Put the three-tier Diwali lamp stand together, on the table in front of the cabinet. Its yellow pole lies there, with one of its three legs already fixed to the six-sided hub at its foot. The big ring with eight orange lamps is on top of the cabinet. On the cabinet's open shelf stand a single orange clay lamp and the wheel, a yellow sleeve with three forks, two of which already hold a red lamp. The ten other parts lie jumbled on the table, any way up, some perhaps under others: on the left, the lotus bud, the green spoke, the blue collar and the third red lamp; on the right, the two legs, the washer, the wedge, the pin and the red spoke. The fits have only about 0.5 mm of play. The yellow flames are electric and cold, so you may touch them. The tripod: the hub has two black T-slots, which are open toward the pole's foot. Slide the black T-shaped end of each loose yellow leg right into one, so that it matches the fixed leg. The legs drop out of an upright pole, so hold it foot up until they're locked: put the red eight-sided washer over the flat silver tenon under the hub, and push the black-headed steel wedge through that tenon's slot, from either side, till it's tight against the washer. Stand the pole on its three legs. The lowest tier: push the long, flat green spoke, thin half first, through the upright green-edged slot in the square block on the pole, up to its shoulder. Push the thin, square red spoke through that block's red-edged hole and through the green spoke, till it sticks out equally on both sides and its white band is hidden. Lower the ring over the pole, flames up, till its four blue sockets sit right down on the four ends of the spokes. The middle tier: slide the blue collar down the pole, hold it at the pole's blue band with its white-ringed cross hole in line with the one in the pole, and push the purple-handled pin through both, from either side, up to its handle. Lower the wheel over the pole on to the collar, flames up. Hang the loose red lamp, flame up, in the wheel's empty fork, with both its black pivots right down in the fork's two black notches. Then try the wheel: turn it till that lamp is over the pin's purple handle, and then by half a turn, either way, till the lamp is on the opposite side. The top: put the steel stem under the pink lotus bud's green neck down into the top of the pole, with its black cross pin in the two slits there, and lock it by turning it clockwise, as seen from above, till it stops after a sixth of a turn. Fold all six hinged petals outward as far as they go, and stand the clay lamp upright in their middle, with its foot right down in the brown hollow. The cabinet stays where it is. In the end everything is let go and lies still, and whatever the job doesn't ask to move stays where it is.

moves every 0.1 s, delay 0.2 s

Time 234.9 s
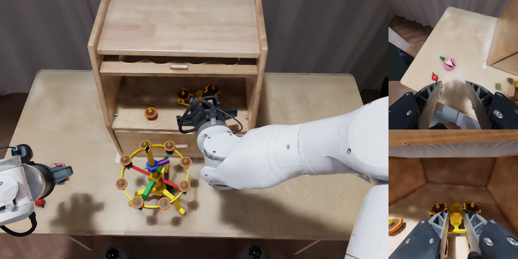C559 R503663376478535591597500524024e565582291 L411679321483588544593500536050e369602238

R481467465500481500490e533483472
R480467469501481500490e532488472
R478468471501481501490
R477469473501481501490
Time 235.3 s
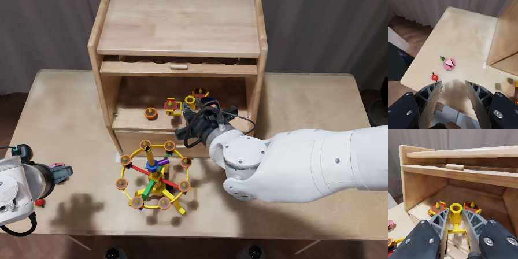C559 R495651361454535581587500550024e577573281 L411679321483588544593500536050e369602238

R479474476501483501490
R481477478501484501490
R487484484501489500490
R488486483501489500490
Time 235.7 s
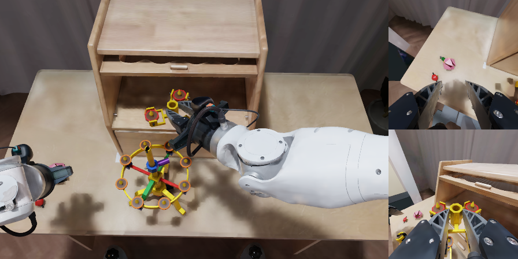C559 R485641349433534565570501572024e584569273 L411679321483588544593500536050e369602238

R483487475500485500490e511503491
R488489482501489501490e510505493
R490490483501490502490
R490493479500489501490
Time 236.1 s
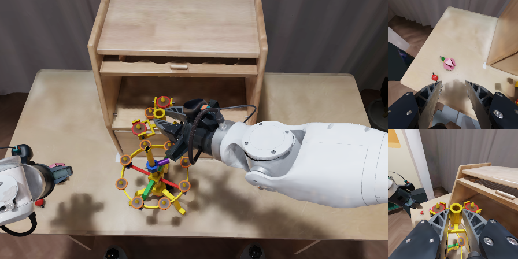C559 R479636340422535552555500584024e587568269 L411679321483588544593500536050e369602238

R492493481500491500490
R493494486501493500490
R495498489501494500490
R496500491500495500490
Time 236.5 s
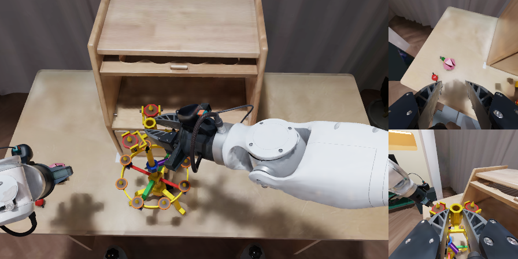C559 R475633332415534540542501591024e588568268 L411679321483588544593500536050e369602238

R497501493500496501490
R498501494501497501490e503506501
R498502494500497500490
R498500496
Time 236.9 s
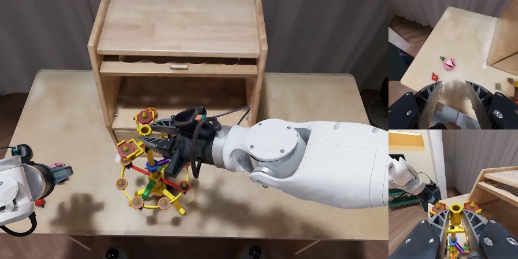C559 R473634327412534533535500594024e588569268 L411679321483588544593500536050e369602238

R499502500
R499505500
R500504501
R500502501
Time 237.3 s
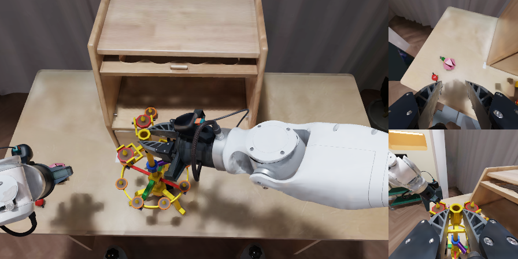C559 R473635326411534531533500594024e589569268 L411679321483588544593500536050e369602238

hold
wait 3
R501501501
R502503500
R502505500
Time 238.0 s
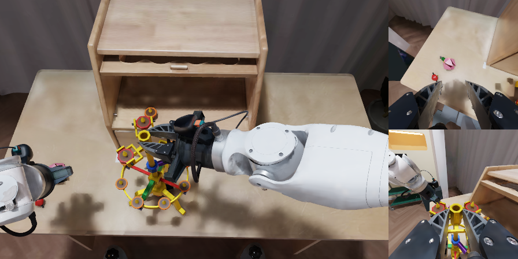C559 R472636326411534531533500594024e589570269 L411679321483588544593500536050e369602238

R501505501
R500503501
hold
hold
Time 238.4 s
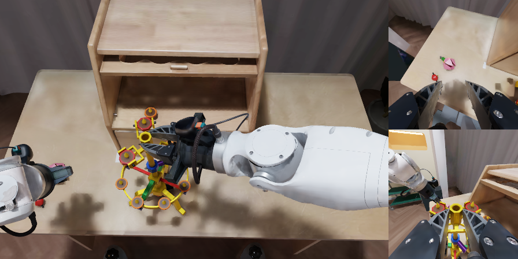C559 R473637326411534531533500594024e588570269 L411679321483588544593500536050e369602238

hold
R501501500
R501502500501500501490
R500504500
R500506500
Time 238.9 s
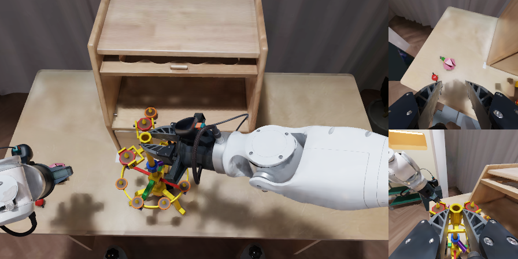C559 R473638326411533531533500594024e588571269 L411679321483588544593500536050e369602238

R500507500
R500508500
R500506500
R500506500
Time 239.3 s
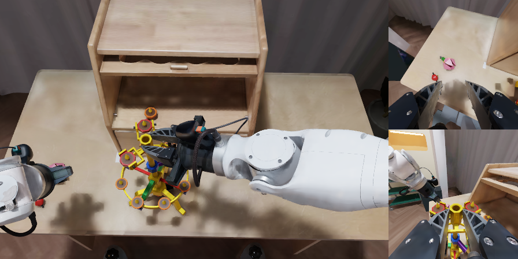C559 R473640326411532532533500594024e588572271 L411679321483588544593500536050e369602238

R500507500
R501507500
R501506500
R500507500
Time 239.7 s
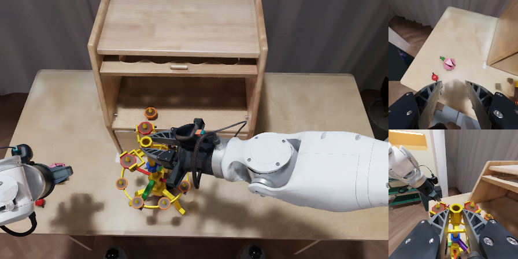C559 R473642326411532532533500594024e587573272 L411679321483588544593500536050e369602238

R500507500
R500507500
R500507500
R501506500
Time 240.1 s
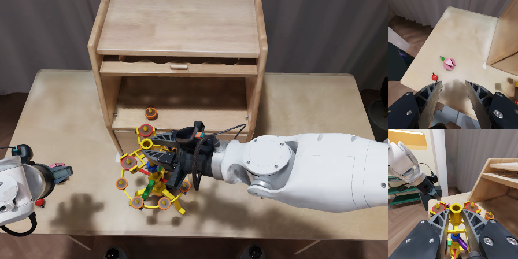C559 R473645326411533532533500594024e587574273 L411679321483588544593500536050e369602238

R501506500
R500508500
R500507500
R501507500
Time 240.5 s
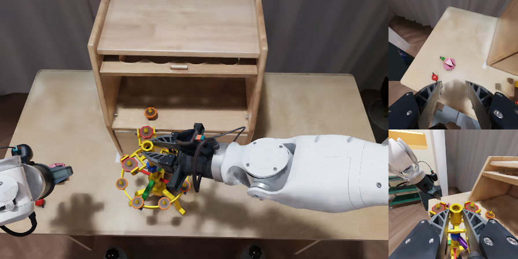C559 R473647326411532532533500594024e586575274 L411679321483588544593500536050e369602238

R501507500e502507502
R500507500
R500506501
R500507500
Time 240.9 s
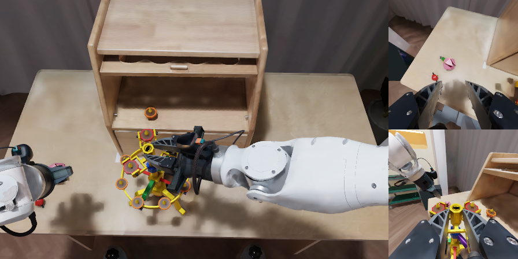C559 R473650326411533532533500594024e586576275 L411679321483588544593500536050e369602238

R501506500
R501508500
R500508500
R500507500
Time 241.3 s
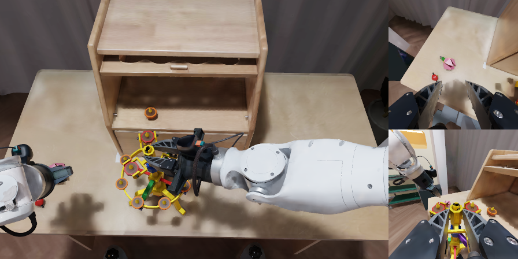C559 R472652326411532532533500594024e586578276 L411679321483588544593500536050e369602238

R501506500
R501507500
R500507500
R500507500
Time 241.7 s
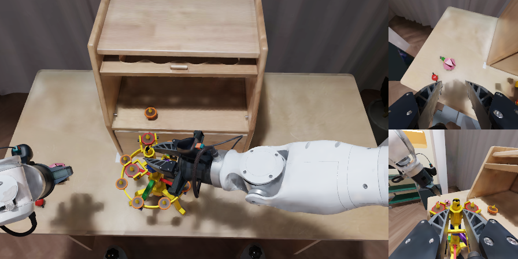C559 R472654326411532532533500594024e585579278 L411679321483588544593500536050e369602238

R500507500
R501506500
R501506500
R500507500
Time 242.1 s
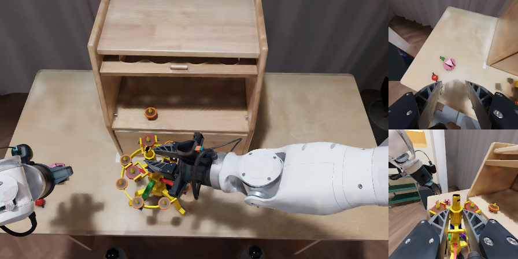C559 R472657326411533532533500594024e584580279 L411679321483588544593500536050e369602238

R500505500
R501502500
hold
hold
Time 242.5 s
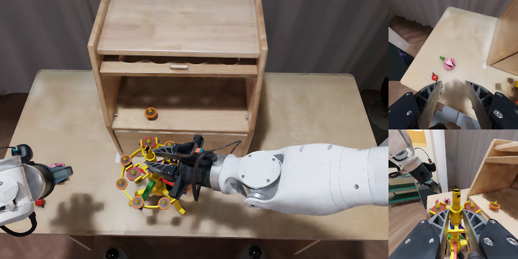C559 R472659326411533532533500594024e584581280 L411679321483588544593500536050e369602238

R500500500500500500514
R500500500500500500508
R500500500500500500505
R500500500
hold
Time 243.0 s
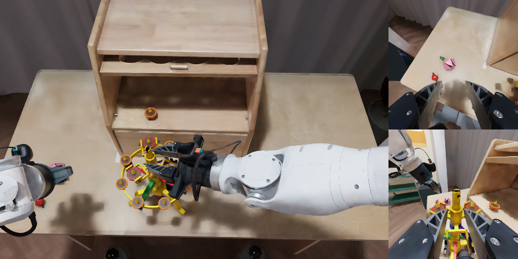C559 R472659326411533532533500594032e584581279 L411679321483588544593500536050e369602238

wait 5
R503499499 L496504500498502500509
R506498498 L493507500496505499509
R511496496 L485513499492509498500
R515495494 L480517499489513498500
R517494493 L477518500489513499500
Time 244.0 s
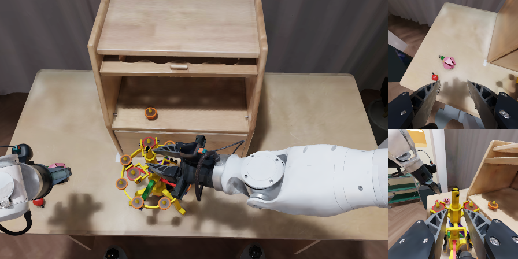C559 R474658326411532532534500594031e585581278 L410682320488591541596500529058e369602237

R518493492 L477518500489513498500
R513495494 L477519499489514498500
R508497497 L476519499488513499500
R503498498 L477519499488513499500
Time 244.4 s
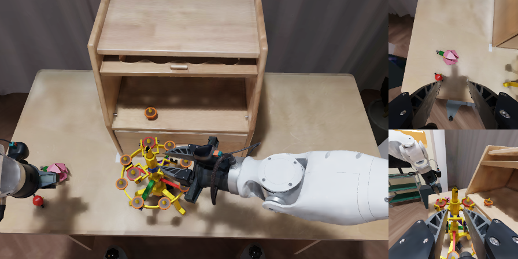C559 R481656323411532532534500594031e591580272 L403689320499596526600500507058e369602237

L479517500490512498500
Re503503497 L485512498493507499500
Re503503497 L488510498494505500500
L489509499494507499500
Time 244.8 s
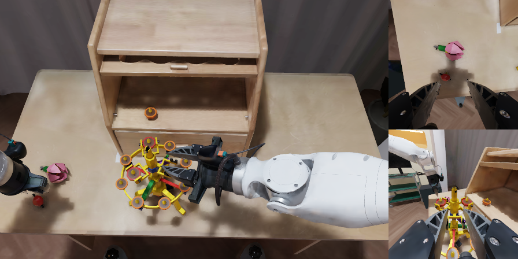C559 R483655323411533532534499594031e592579270 L395696319505599511599497488058e371602243

L486508500495506500500
L489507499496504500500
L492505499497503500500
L495503500
